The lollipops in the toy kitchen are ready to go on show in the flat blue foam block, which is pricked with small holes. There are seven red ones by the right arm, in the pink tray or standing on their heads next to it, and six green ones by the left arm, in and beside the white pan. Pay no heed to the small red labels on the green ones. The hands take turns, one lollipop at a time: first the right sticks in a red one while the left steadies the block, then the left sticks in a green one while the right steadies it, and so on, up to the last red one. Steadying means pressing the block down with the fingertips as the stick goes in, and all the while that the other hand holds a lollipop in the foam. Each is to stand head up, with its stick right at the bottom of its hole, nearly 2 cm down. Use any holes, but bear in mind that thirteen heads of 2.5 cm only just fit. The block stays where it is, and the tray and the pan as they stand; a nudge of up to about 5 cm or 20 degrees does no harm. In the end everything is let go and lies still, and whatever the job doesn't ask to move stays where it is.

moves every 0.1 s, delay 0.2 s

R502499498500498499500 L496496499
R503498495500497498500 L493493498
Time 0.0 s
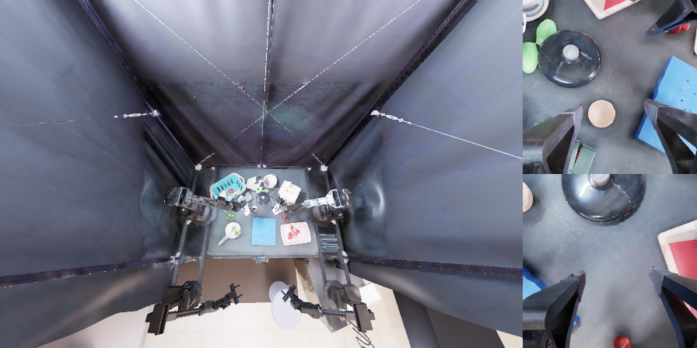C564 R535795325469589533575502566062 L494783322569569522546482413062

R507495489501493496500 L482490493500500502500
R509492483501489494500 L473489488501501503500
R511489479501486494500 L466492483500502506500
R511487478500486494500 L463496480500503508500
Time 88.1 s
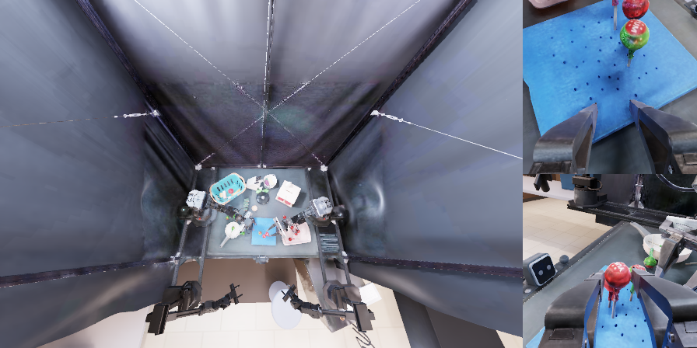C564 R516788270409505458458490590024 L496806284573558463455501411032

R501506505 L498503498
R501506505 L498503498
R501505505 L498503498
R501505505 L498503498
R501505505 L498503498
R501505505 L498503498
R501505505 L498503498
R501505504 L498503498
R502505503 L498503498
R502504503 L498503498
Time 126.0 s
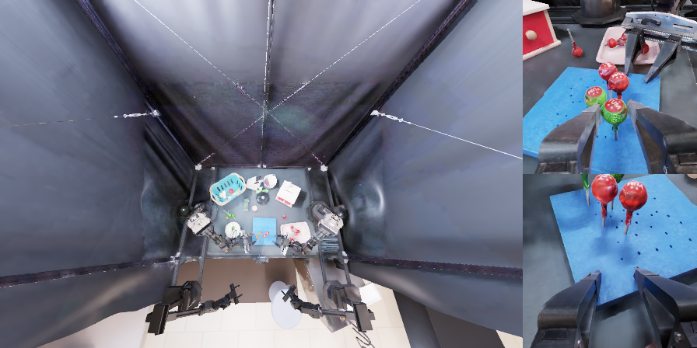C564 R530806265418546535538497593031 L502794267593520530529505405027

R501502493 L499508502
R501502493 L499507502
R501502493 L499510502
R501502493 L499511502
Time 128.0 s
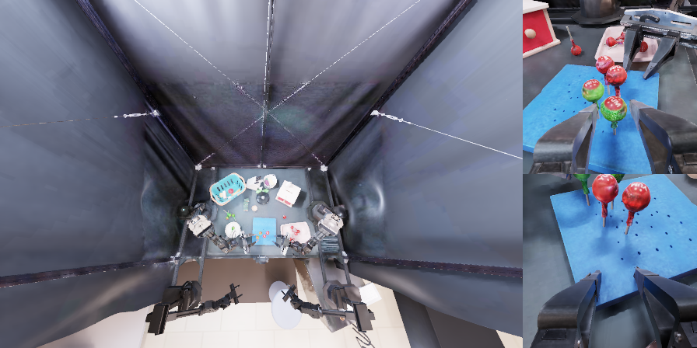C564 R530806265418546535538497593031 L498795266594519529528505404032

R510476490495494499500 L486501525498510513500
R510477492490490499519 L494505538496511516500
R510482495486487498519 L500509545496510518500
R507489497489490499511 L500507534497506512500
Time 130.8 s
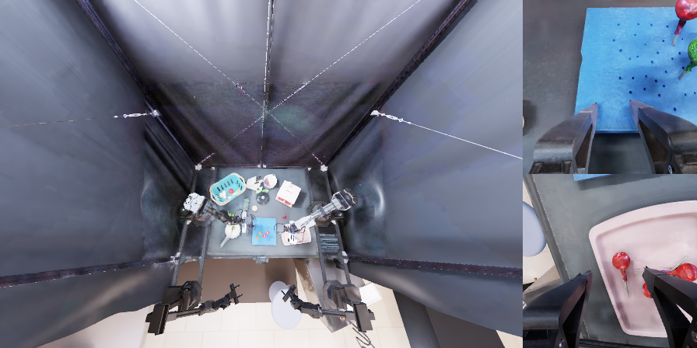C564 R559794266494598482514518597049 L497806293582558502503500400032

R503499499513495496500 L498504502
R502502498509496498500 L498504502
R499501498505497499500 L498504501
R498502498 L498504501
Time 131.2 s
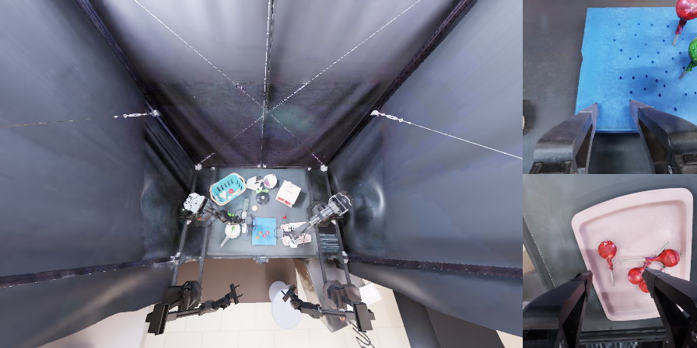C564 R562794267503600499509501600049 L497806293582558503503501400032

R497504497 L498503501
R497503496 L498503501
R498501496 L498503501
R499500497 L498503501
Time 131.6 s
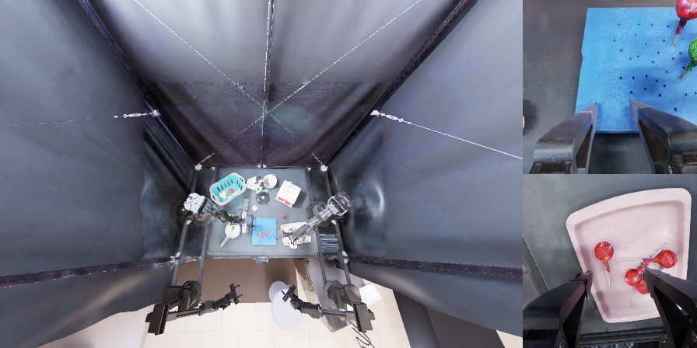C564 R561796267503600501508499600049 L497806293582557503503501400032

R499500497 L498503501
R499499497 L498503501
R499499498 L498503501
R498498498 L498503501
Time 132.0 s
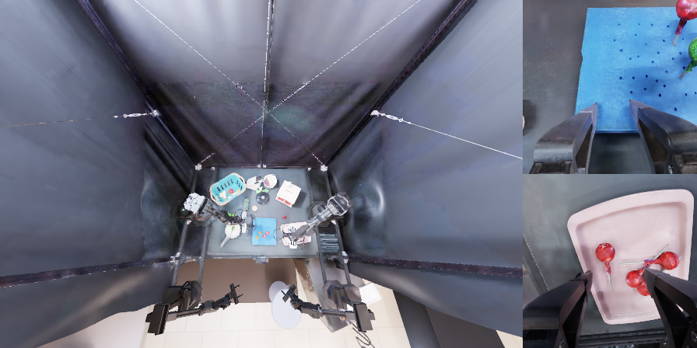C564 R561796266503600501507498600049 L497806293582557503503501400032

R498498499 L498503501
R498498499 L498503501
R498498499 L498503501
R498498499 L498503501
R498498499 L498503501
R498498499 L498503501
R499499499 L498503501
L498503501
L498503501
R500504497499500497484 L498503501
R500507495499501495484 L498503501
R500516493499501492490 L498503501
R500521494500501492500 L498503501
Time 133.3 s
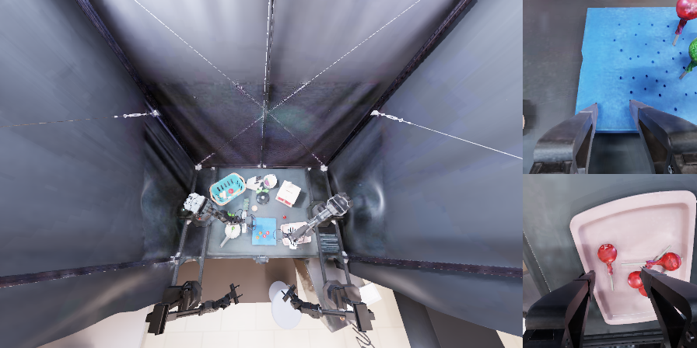C564 R561797265505600501507499600035 L497806293582557503503501400032

R500518497500501494500 L498503501
R500515499499501496500 L498503501
R500514500 L498503501
R500514501 L498503501
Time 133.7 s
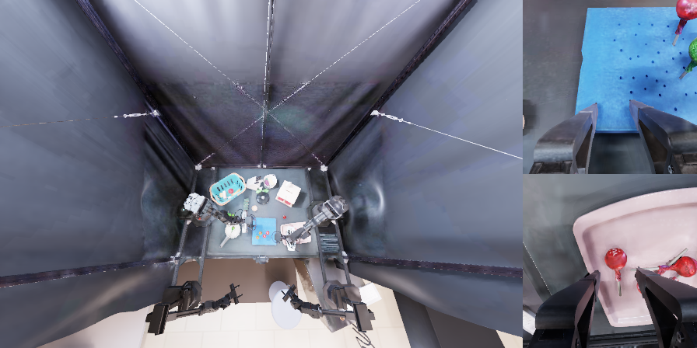C564 R562803263513599501507498600033 L497806293582557503503501400032

R501513502 L498503501
R503512503500501498500 L498503501
R504510503 L498503501
R504509504 L498503501
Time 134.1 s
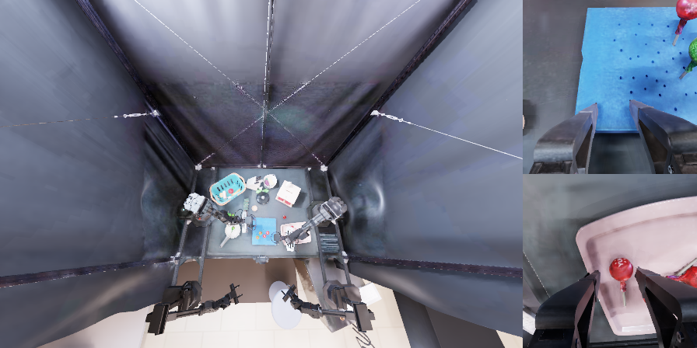C564 R561807262513599500508499600033 L497806293582557503503501400032

R504510504 L498503501
R504508504 L498503501
R504507504 L498503501
R504506504 L498503501
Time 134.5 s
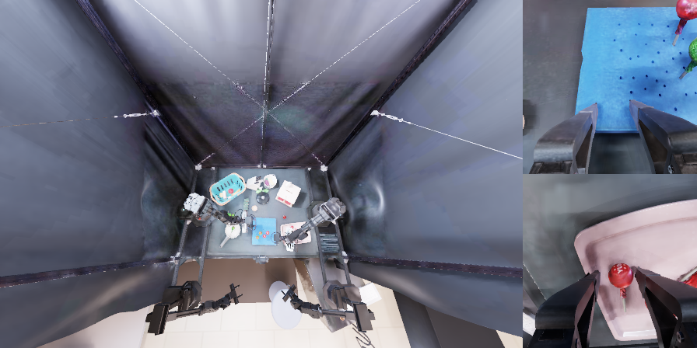C564 R561809262513599500508499600033 L497806293582557503503501400032

R504505504 L498503501
R503504504 L498503501
R504503504 L498503501
R504503504 L498503501
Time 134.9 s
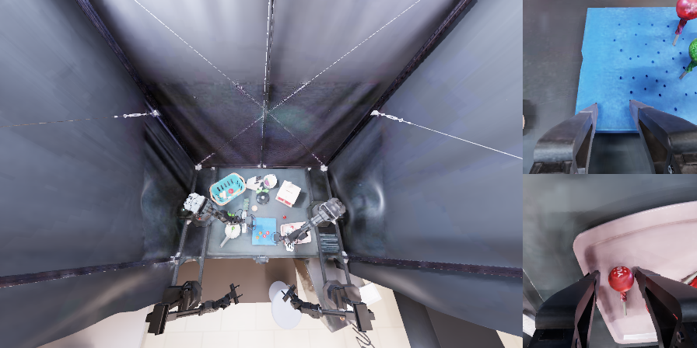C564 R561810262513599500508499600033 L497806293582557503503501400032

R503503504 L498503501
R503503504 L498503501
R504503504 L498503501
R503502504 L498503501
R503502504 L498503501
R503502504 L498503501
R503502504 L498503501
R503502504 L498503501
R503502504 L498503501
R502501502 L498503501
L498503501
L498503501
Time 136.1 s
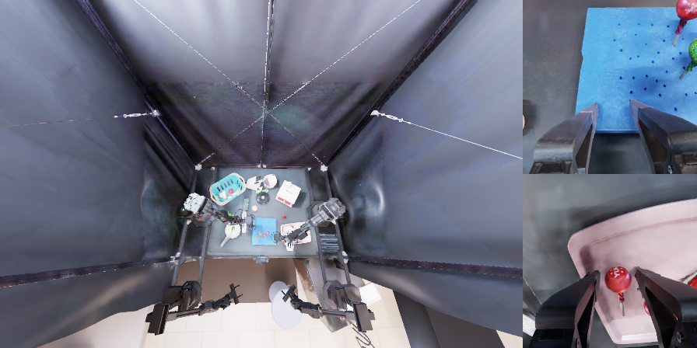C564 R562811263514599500508499600033 L497806293582557503503501400032

L498503501
R501500500500500500475 L498503501
R500500500500500500475 L498503501
R500500500500500500486 L498503501
R500500500500500500486 L498503501
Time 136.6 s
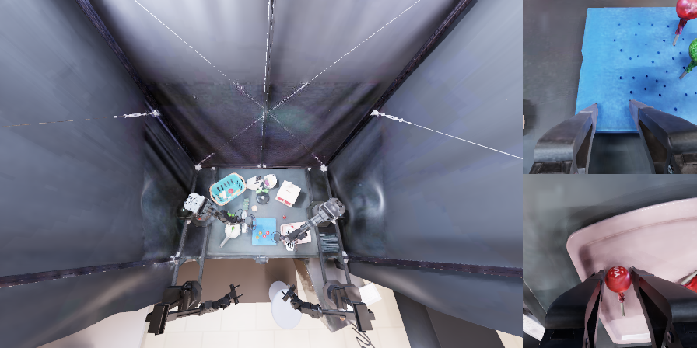C564 R562811263514599500508499600023 L497806293582557503503501400032

R500500500500500500486 L498503501
R500498500 L498503501
R500496500 L498503501
R498486500 L498503501
R496476500 L498503501
R488469501496501507490 L498503501
R481468501491501514490 L498503501
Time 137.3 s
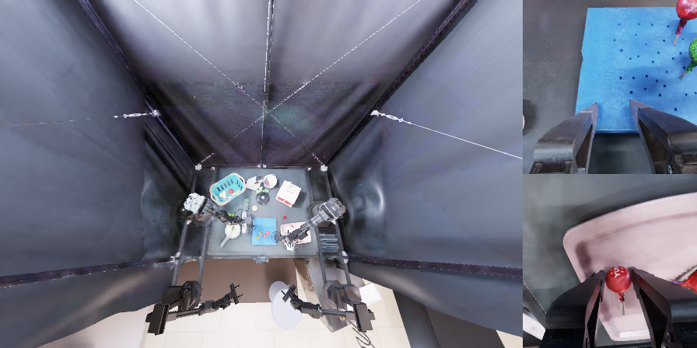C564 R563809263517599501508497600023 L497806293582557503503501400032

R477473503489500519490 L498503501
R478480506488500521490 L498503501
R479485506489500522490 L498503501
R478486507490500523490 L498503501
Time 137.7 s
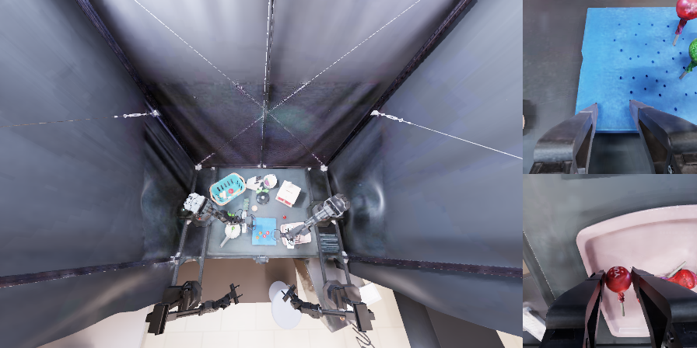C564 R557801265499600490507510599023 L497806293582557503503501400032

R477487507491499523490 L498503501
R477487507492499523490 L498503501
R476486508493500524490 L498503501
R476486508494500524490 L498503501
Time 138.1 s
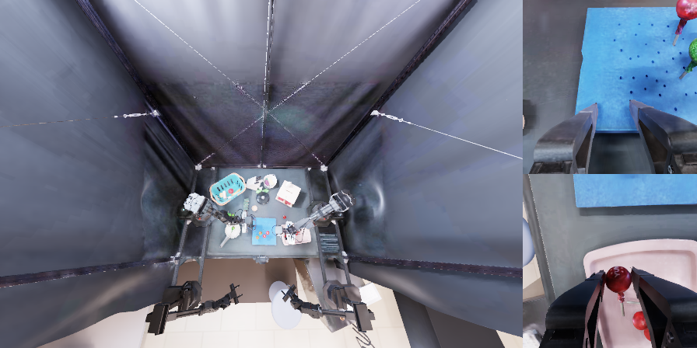C564 R549798267473594479502522597023 L497806293582557503503501400032

R475485508495499525490 L498503501
R475486509496499525490 L498503501
R474486509497500525490 L498503501
R474485510499501525490 L498503501
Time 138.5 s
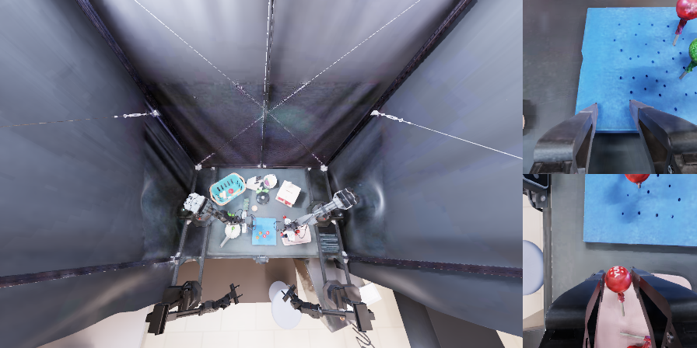C564 R540794270446579473492528596023 L497806293582557503503501400032

R474484510500501525490 L498503501
R474485510502500524490 L498503501
R473486511503502524490 L498503501
R474489511504502523490 L498503501
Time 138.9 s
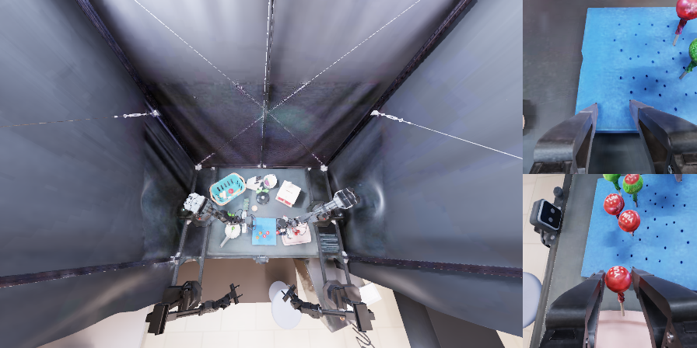C564 R531789274425560473484523596023 L497806293582557503503501400032

R474489512505503523490 L498503501
R476490512505503521490 L498503501
R483493508504502515490 L498503501
R486495507504502512490 L498503501
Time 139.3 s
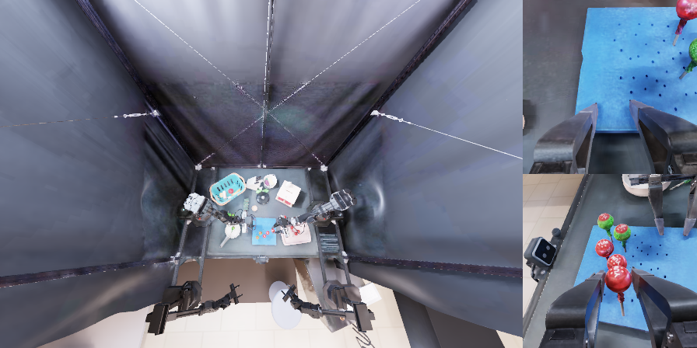C564 R523785277412542477481514597023 L497806293582557503503501400032

R488496506504502511490 L498503501
R488496506503502510490 L498503501
R492497504502502507490 L498503501
R492498504502502506490 L498503501
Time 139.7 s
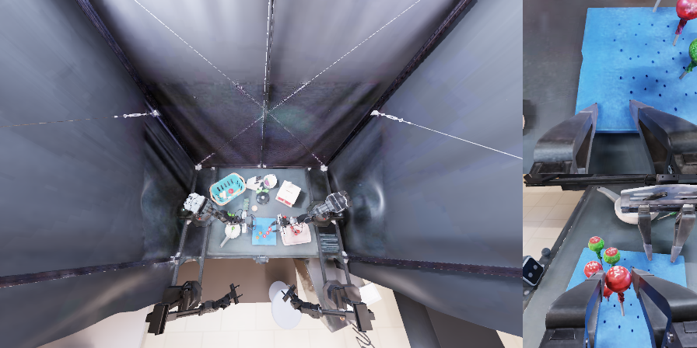C564 R519784279407531480482507598023 L497806293582557503503501400032

R492498503502501507490 L498503501
R492498502502501506490 L498503501
R494500501501501504490 L498503501
R496503500 L498503501
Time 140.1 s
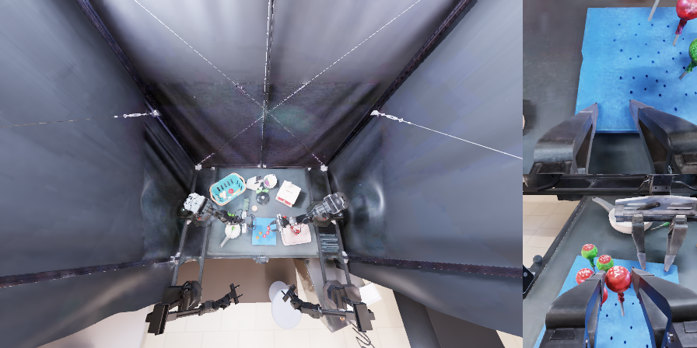C564 R517784280405525483483503598023 L497806293582557503503501400032

R496502499 L498503501
R497501499 L498503501
R497498499 L498503501
R497497499 L498503501
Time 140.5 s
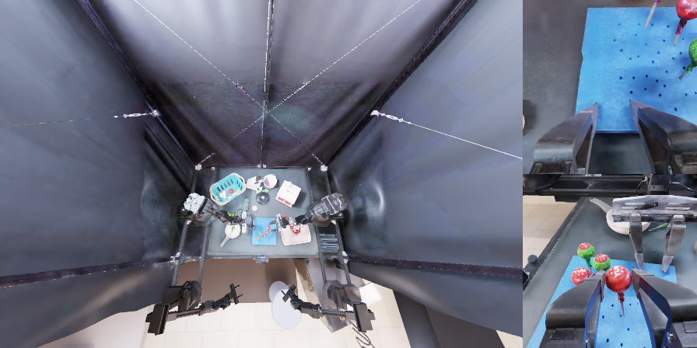C564 R517786281405525483484502599023 L497806293582557503503501400032

R497497499 L498503501
R497497499 L498503501
R497497499 L498503501
R497497499 L498503501
R497497499 L498503501
R498498499 L498503501
R498498499 L498503501
R499498499 L498503501
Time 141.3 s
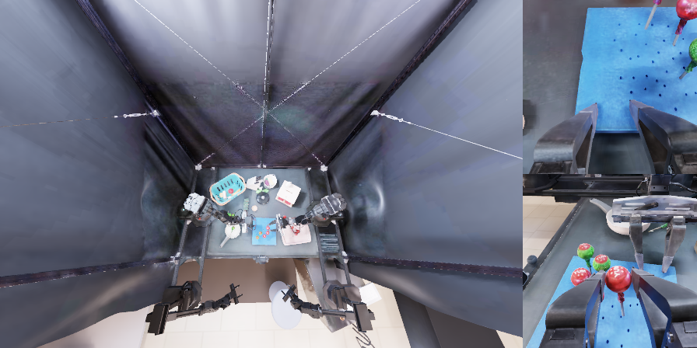C564 R516785281404524483483502599023 L497806293582557503503501400032

L498503501
L498503501
R500501500499500501490 L498503501
R500503500498500502490 L498503501
R501506502496500504490 L498503501
R502507503494501505490 L498503501
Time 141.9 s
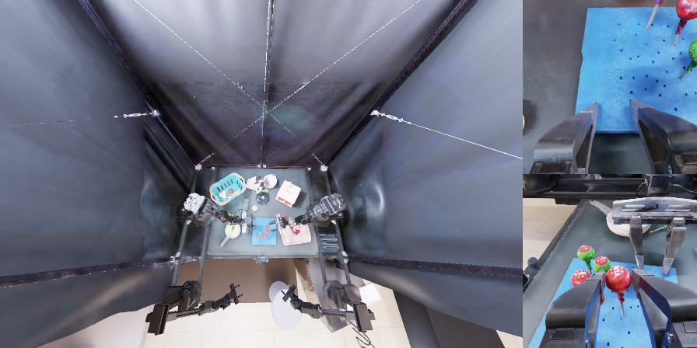C564 R516785280404522483483503599023 L497806293582557503503501400032

R503507504495501503490 L498503501
R504508503497501501490 L498503501
R504510502 L498503501
R504509501 L498503501
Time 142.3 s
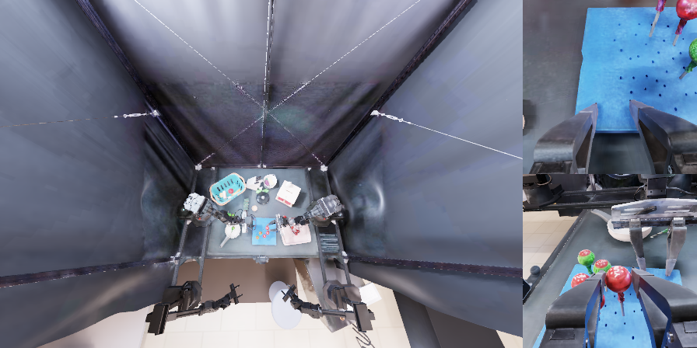C564 R516786281403516483484509598023 L497806293582557503503501400032

R504508502 L498503501
R504506501 L498503501
R504505501 L498503501
R504504501 L498503501
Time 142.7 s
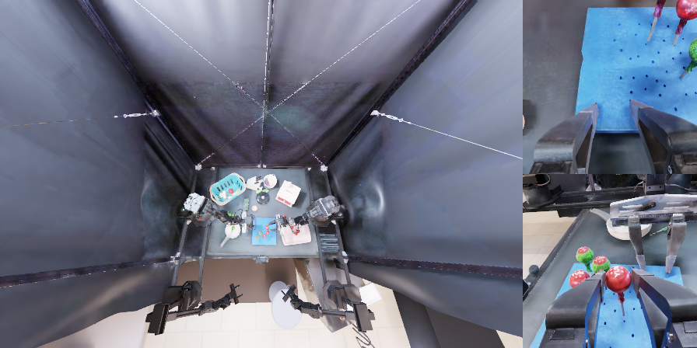C564 R516788281403516483485509598023 L497806293582557503503501400032

R504504501 L498503501
R504504501 L498503501
R504504500 L498503501
R504504501 L498503501
R504504501 L498503501
R503503501 L498503501
R502502500 L498503501
L498503501
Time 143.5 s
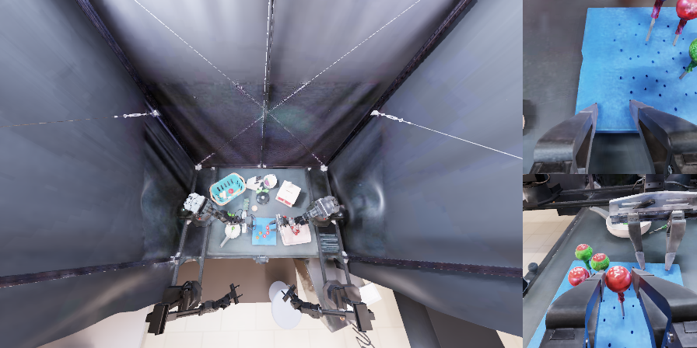C564 R516789281403517483485509598023 L497806293582557503503501400032

L498503501
R501501500 L498503501
R502501500 L498503501
R502502500 L498503501
R501504500 L498503501
R500505499 L498503501
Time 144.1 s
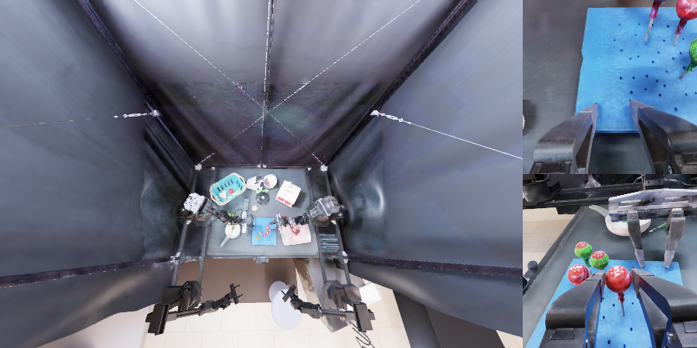C564 R517789282403517483485509598023 L497806293582557503503501400032

R500507499 L498503501
R500507499 L498503501
R500508499 L498503501
R500509499 L498503501
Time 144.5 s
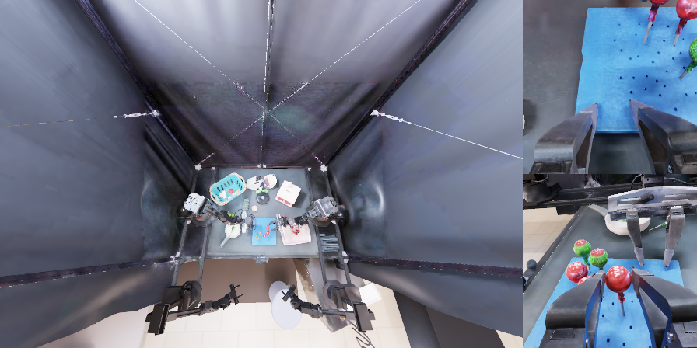C564 R517790282403515483485509598023 L497806293582557503503501400032

R501511500 L498503501
R500500500500500500490 L498503501
R500500500 L498503501
L498503501
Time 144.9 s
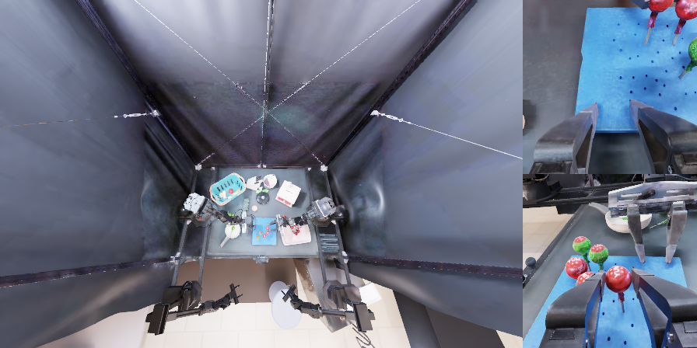C564 R517792281403516483485509598023 L497806293582557503503501400032

L498503501
L498503501
L498503501
L498503501
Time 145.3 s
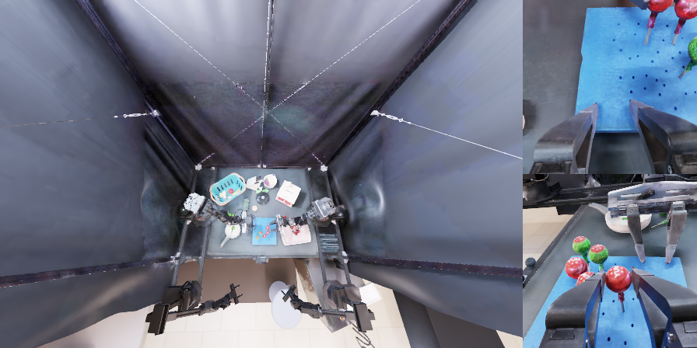C564 R517792282403515483485510598023 L497806293582557503503501400032

L498503501
R501502500 L498503501
R501504500 L498503501
R500506500 L498503501
R500507500 L498503501
R500507500 L498503501
R499507500 L498503501
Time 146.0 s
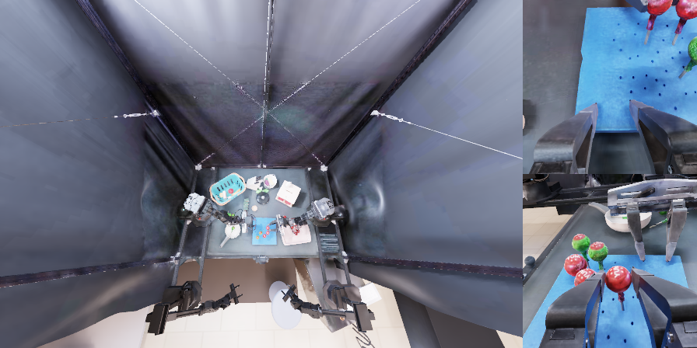C564 R517794282402515483485510598023 L497806293582557503503501400032

R499507500 L498503501
R500509500 L498503501
R500500500500500500490 L498503501
L498503501
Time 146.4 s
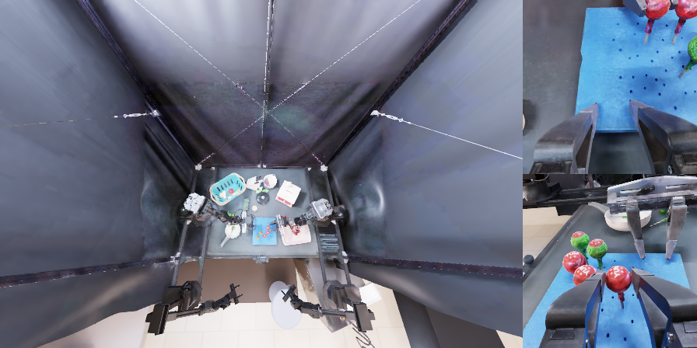C564 R517794282402513483484510598023 L497806293582557503503501400032

L498503501
L498503501
R500501500500500499514 L498503501
R500501500500500500508 L498503501
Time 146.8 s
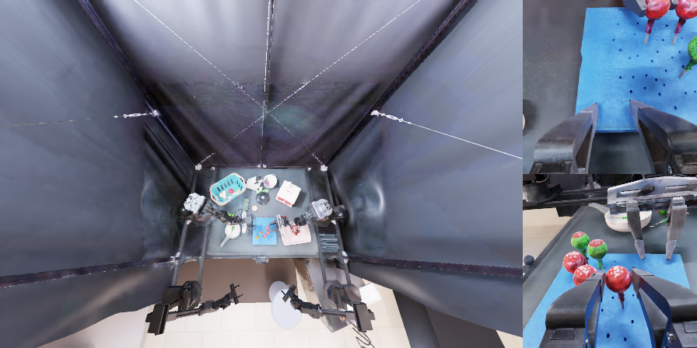C564 R517794282402513483484510598023 L497806293582557503503501400032

R500501500500500500505 L498503501
L498503501
L498503501
L498503501
